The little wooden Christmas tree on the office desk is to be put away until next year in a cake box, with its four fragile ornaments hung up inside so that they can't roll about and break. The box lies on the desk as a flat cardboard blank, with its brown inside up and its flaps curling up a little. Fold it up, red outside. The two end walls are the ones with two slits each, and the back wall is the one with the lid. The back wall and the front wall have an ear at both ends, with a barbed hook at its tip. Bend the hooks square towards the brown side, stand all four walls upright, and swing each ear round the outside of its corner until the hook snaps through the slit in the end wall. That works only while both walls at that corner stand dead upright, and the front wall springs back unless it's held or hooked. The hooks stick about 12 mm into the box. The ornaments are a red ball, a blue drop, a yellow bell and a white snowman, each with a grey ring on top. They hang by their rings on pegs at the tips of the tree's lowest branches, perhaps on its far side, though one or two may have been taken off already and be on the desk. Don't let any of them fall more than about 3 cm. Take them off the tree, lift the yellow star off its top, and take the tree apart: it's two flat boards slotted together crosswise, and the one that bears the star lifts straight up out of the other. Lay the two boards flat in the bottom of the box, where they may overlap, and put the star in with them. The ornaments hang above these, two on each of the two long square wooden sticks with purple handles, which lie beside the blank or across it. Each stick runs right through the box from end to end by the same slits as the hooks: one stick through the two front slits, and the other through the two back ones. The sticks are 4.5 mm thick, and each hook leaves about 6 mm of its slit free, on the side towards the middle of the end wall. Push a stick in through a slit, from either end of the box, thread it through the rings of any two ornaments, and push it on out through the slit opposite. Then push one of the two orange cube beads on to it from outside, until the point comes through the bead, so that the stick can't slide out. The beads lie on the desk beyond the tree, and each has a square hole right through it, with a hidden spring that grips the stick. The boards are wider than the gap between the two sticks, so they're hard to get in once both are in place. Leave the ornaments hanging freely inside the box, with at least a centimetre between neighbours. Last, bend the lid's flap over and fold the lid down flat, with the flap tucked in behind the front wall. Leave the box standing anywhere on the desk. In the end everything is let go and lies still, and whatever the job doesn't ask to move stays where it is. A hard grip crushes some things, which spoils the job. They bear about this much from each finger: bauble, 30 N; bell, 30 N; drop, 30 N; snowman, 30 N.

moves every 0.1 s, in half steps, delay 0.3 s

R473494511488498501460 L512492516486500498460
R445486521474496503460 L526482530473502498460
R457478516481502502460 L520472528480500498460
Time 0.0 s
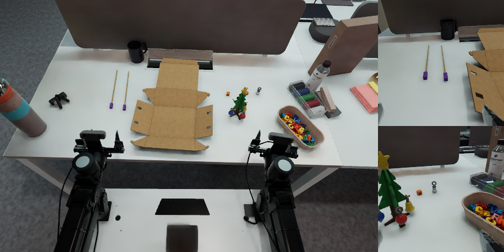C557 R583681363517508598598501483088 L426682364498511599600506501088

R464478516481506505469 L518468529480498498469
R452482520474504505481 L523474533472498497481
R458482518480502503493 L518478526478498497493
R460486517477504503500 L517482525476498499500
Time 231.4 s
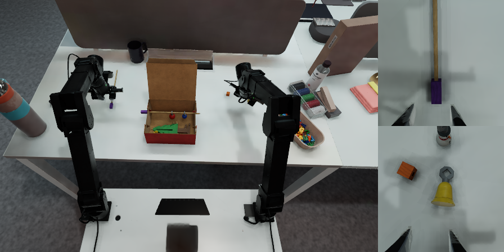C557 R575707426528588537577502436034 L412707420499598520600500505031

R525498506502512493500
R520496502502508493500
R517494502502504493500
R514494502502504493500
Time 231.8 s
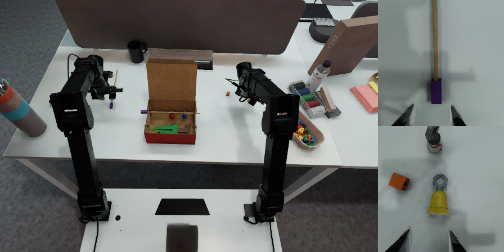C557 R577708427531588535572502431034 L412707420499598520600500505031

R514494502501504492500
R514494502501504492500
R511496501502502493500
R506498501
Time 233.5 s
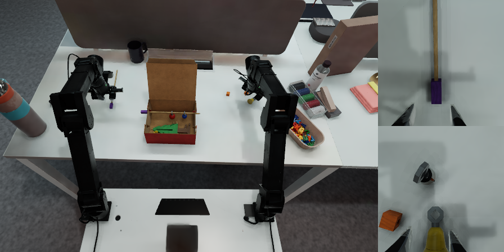C557 R586711434527593526568501426034 L412707420499598520600500505031

R496522501
R498522504
R500524503
R500524503
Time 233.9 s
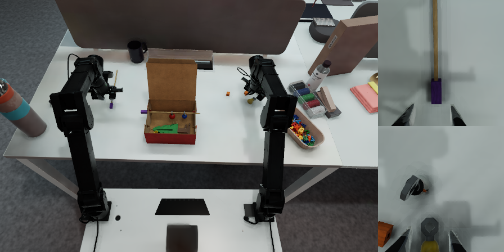C557 R588714435524595522567500426034 L412707420499598520600500505031

R498518501
R497512500
R497508500
R496508498498500504494
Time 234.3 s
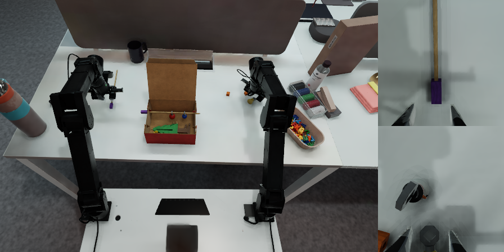C557 R589717435524595522568500426034 L412707420499598520600500505031

R496508498498500504494
R497506500497500502488
R497502500498500501488
R499502498498500501488
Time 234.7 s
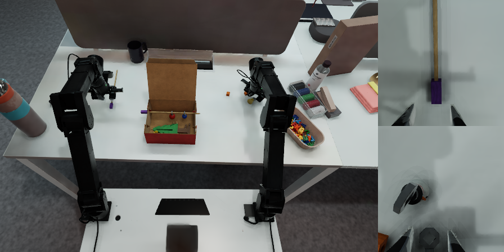C557 R588717435523595522568500427031 L412707420499598520600500505031

R499502498500500500490
R499500498500500500492
R499500498500500500494
R500500497500500500494
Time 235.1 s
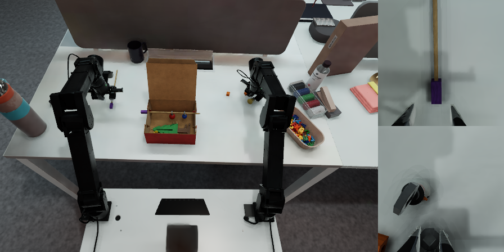C557 R588718436523595521568500427018 L412707420499598520600500505031

R499500498500500500504
hold
hold
hold
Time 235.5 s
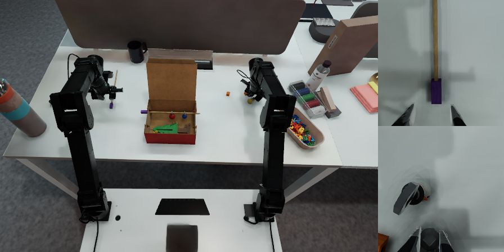C557 R588718436523595522568501427017 L412707420499598520600500505031

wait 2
R499490498
R498478497
R496470495
R496464501
R484470487504484499500
R473480473504468499500
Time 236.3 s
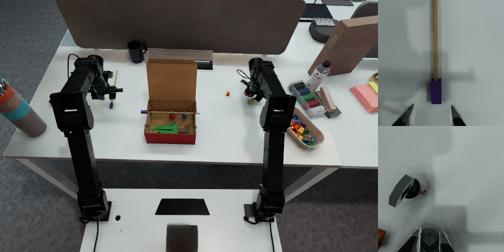C557 R588717434522596519568499427017 L412707420499598520600500505031

R465486469506458501500
R462488471508454501500
R462488469507454499500
R461488470507454499500
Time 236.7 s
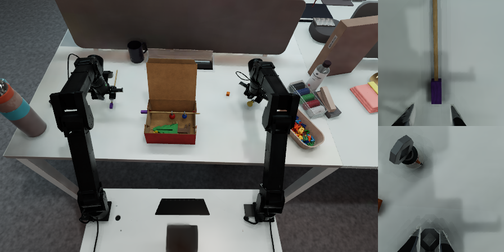C557 R583714427519596521578498438017 L412707420499598520600500505031

R461488470507454499500
R461490467507454499500
R461490467507454499500
R460492468508454501500
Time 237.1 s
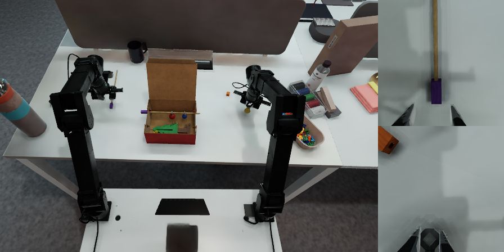C557 R576713418512596525592499462017 L412707420499598520600500505031

R461492467507454502500
R461492467506454501500
R460492465506454501500
R459492464506454501500
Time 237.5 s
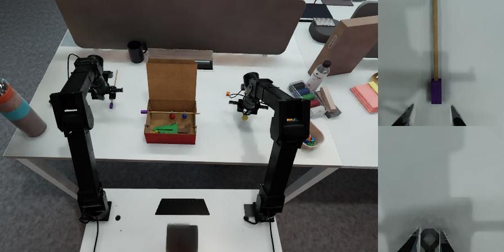C557 R570713408504596528599500489017 L412707420499598520600500505031

R459492464506454501500
R459492464506454501500
R457494462506452501500
R459494461506454501500
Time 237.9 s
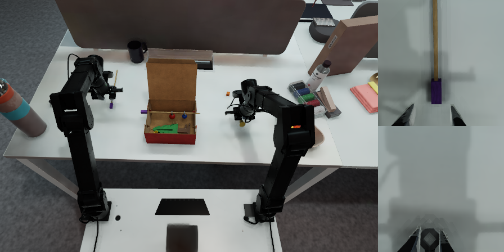C557 R564713400496596527599500513017 L412707420499598520600500505031

R459494461507454502500
R459494461505454503500
R457494462504454502500
R457496462504454502500
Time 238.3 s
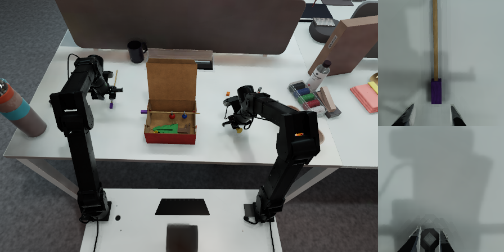C557 R556713390488596525590500544017 L412707420499598520600500505031

R471496477504470502500
R475498479504472502500
R475498479504472502500
R474498480502472503500
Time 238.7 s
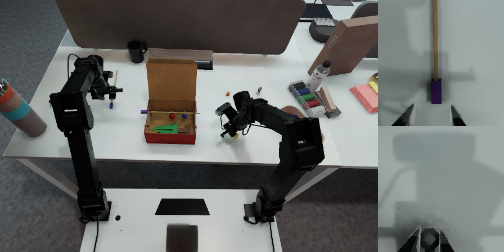C557 R550712383482596522577500563017 L412707420499598520600500505031

R481506489502482503500
R489514496502492503500
R491514502
R492512509
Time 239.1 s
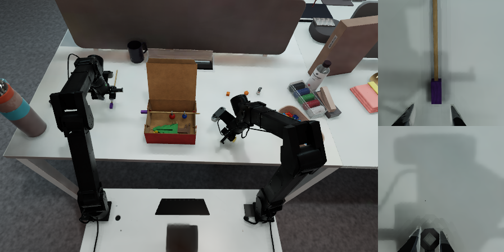C557 R546713377478596519566500575017 L412707420499598520600500505031

R492514509
R493514508
R493514508
R493508508
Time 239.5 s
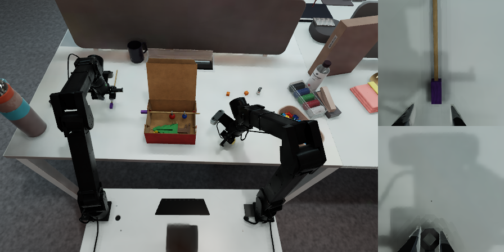C557 R546716377478596519565500576017 L412707420499598520600500505031

R495504507
R495500507
R495500507501498502517
R493498508501498502517
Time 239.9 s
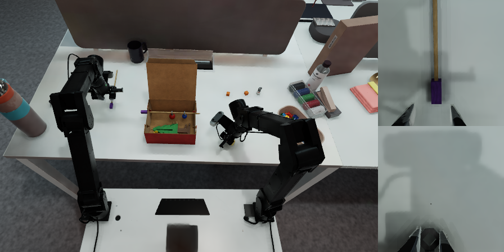C557 R546718377478596519565500576017 L412707420499598520600500505031

R493498508502500503511
R497500505
R498500504
hold
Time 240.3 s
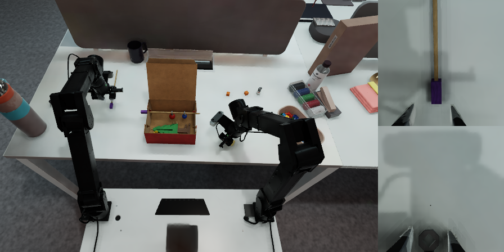C557 R545718377478596519565500576033 L412707420499598520600500505031

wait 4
R500480500
R500460500
R502446503
R505446503
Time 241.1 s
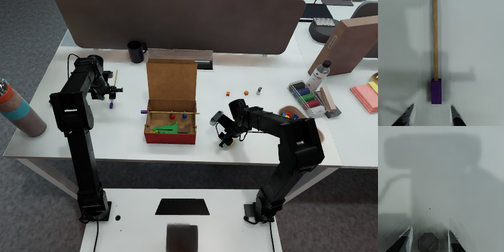C557 R545717378477595520565500576033 L412707420499598520600500505031

R525464521503506500500
R542480543508514504500
R547490552509516505500
R544492559512518506500
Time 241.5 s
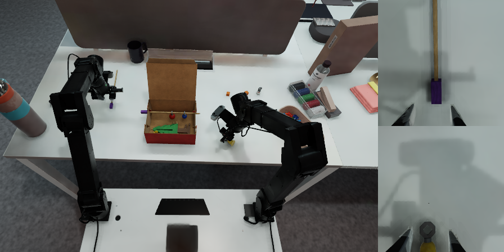C557 R546709379476595521565500576033 L412707420499598520600500505031

R541490562513516507500
R546490565513518507500
R528492542509510505500
R528492542509510505500
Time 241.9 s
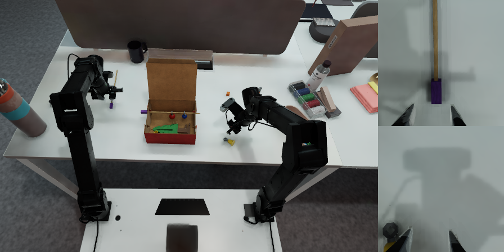C557 R556707390476592530575498566033 L412707420499598520600500505031

R535490551511514507500
R548488564513518507500
R532490544511512504500
R528492542511512504500
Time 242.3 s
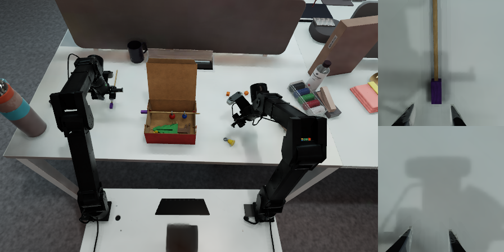C557 R561707397476590536579497561033 L412707420499598520600500505031

R534490552511514507500
R549488566513520507500
R553488567513520507500
R549488566513520507500
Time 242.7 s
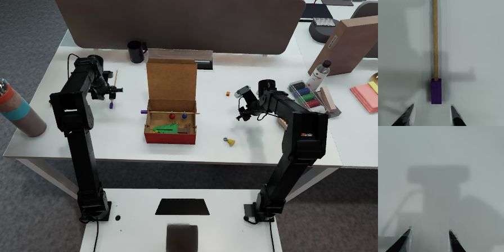C557 R568706406476587543585496553033 L412707420499598520600500505031

R546488565513518507500
R549486566516520508500
R551486567516520508500
R545486564513518507500
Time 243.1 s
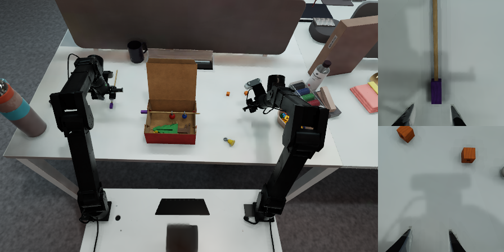C557 R580705419480582553592497540033 L412707420499598520600500505031

R529488543509512505500
R524488534508510504500
R523488533508510504500
R524488534510510503500
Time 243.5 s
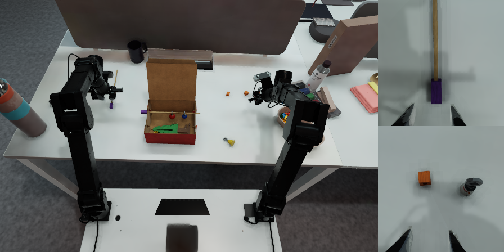C557 R587705428483578560595498530033 L412707420499598520600500505031

R521490529508508504500
R517490525507506502500
R513490520506506501500
R511490520506506501500
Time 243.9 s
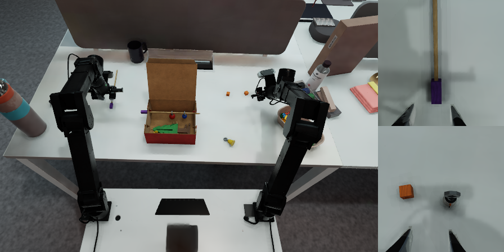C557 R591704433484575564597499525033 L412707420499598520600500505031

R512490518506506501500
R515490519506506501500
R516490518506506501500
R510490513
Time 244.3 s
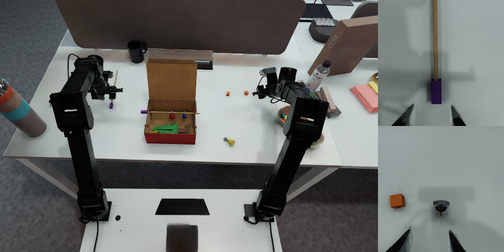C557 R593704436485574566598500522033 L412707420499598520600500505031

R505492509
R502492506
R502492506
R502492506
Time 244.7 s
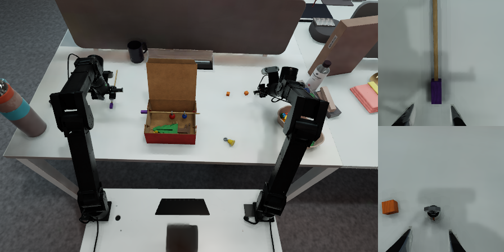C557 R595704438486573567598501520033 L412707420499598520600500505031

R502492506
R502492506
R501494504
hold
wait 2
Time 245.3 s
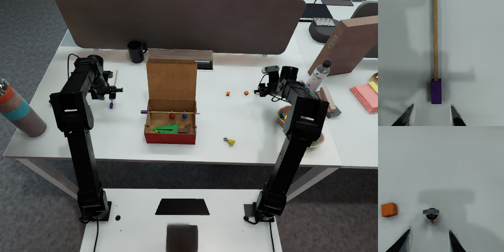C557 R596703439487572568598500519033 L412707420499598520600500505031

hold
R499510511
R495518519
R493524521
R494520518
R497514515
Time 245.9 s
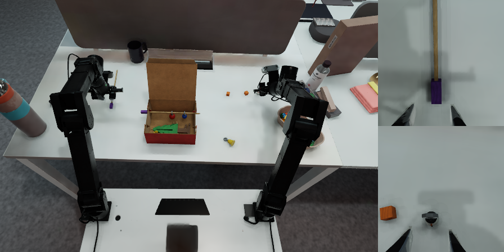C557 R595703440487572568598500519033 L412707420499598520600500505031

R498512514
R499512511
R499514511
R497514510
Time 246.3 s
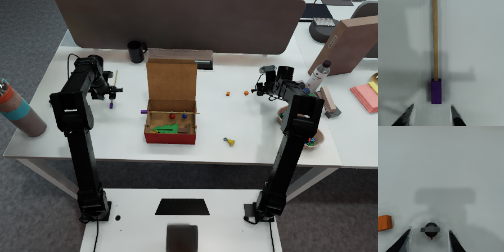C557 R594707443487572568598500519033 L412707420499598520600500505031

R498510507
R498504504
hold
R500502500500500500494
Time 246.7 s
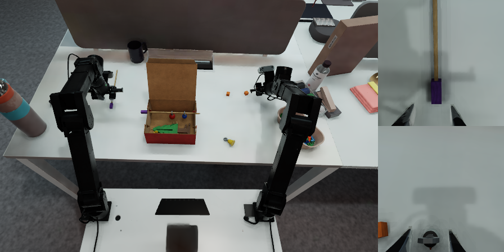C557 R594709445487572568598500519033 L412707420499598520600500505031

R500504500500500500494
R500504500500500500488
R500504500497500500488
R502502499497500500488
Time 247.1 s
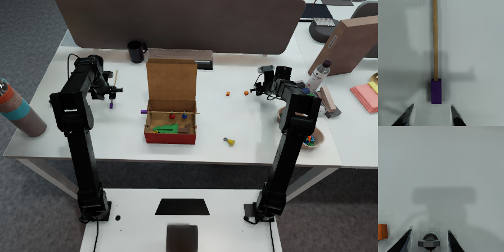C557 R594709446487572568598500519030 L412707420499598520600500505031

R500502497500500500491
R500502497500500500492
R500500497500500500494
R500502497498500501494
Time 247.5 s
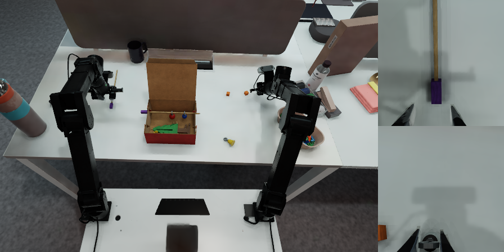C557 R594709446487572568598500519018 L412707420499598520600500505031

R500502497498500501504
hold
hold
hold
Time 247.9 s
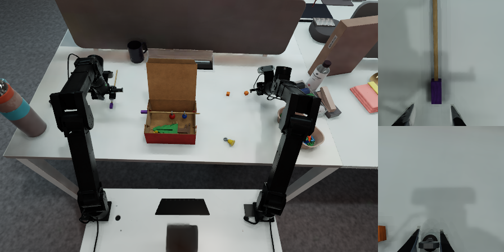C557 R594709446487572569598500519018 L412707420499598520600500505031

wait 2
L501516502
L501530502
L502534503500498500500
L501528504
L501522504
L502520503
L501520502
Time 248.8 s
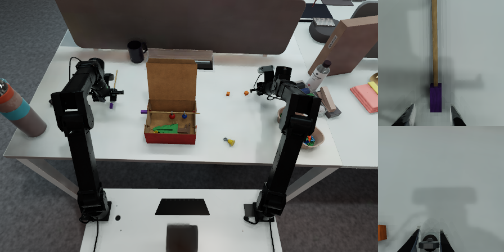C557 R594709446487572568598500519018 L412712420499598520600499505031

L501520502
L501520502
L501516502
L501510502
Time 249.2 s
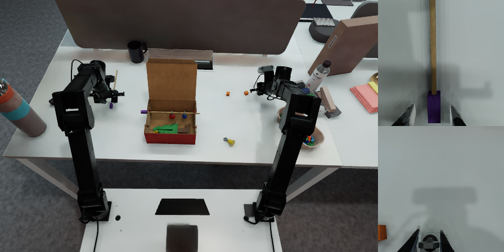C557 R594709446487572568598500519018 L412715420499598520600499505031

L500506500
L502504499500498500470
L502504499500498500470
L501502502500500500483
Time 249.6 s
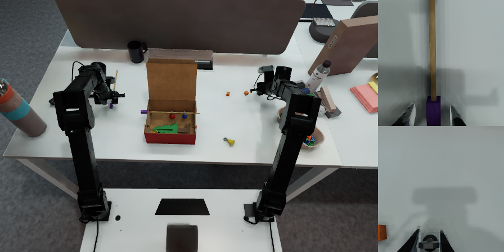C557 R594709446487572568598500519018 L412717421499598520600499505031

L501502502500500500490
L501502502500500500490
L500502500500500500490
hold
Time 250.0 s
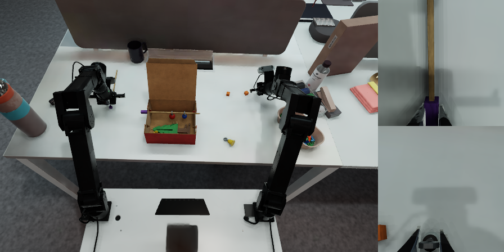C557 R594709446487572568598500519018 L412717421499598520600499506011

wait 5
R499484496 L500472497
R499470493 L500440497
R502466496 L500432497
R500448503506500498500 L494428487503512500490
R497434505510500497500 L487430474501526502490
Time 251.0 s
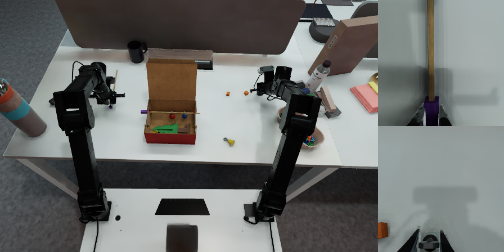C557 R594709445487573567598501519018 L412715420500598519600499506011

R470434498510492497500 L483436472501534502490
R444446491510484497500 L482446474500536500490
R430460486508480497500 L489458476500532500490
R428462486508478497500 L490464475500532500490
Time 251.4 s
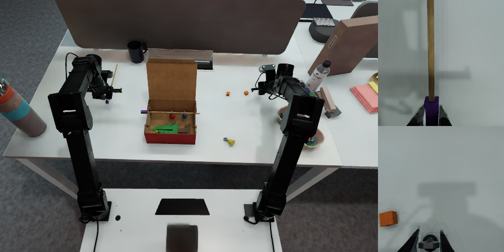C557 R593704442487575565598501518018 L411704418501598520600500497011

R430460486508478497500 L490466477503532500490
R426458484509478498500 L489470476502532499490
R451468496509486498500 L494480482500522500490
R451468496509486498500 L495486484500522500490
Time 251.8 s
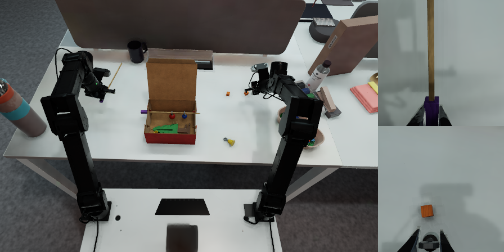C557 R580699436480576562595500530018 L407697414505598519597500476011

R443466489509484498500 L494486482503526500490
R426460484509480498500 L491486476502530499490
R451466496510484500500 L492486483502520499490
R452470494509486498500 L495490484502522499490
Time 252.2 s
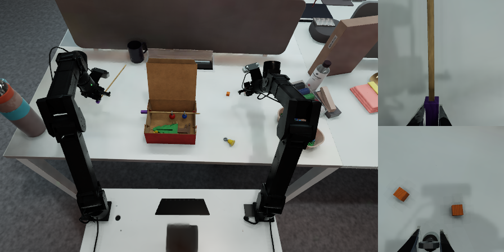C557 R571697433476577560593500537018 L406696411507598518594500465011

R442468487507484499500 L492492481502526499490
R428460483509480498500 L491490476502532499490
R448468495510484500500 L495490484503522500490
R452470494507486499500 L495490484502522499490
